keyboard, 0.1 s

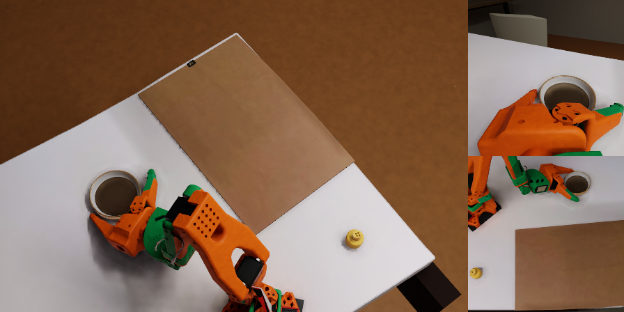R -185 851 342, -80 37 47, 52 4 85, 94. Camera 859, 0 89 45, 100 0 0

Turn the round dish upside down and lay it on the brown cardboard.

> f1
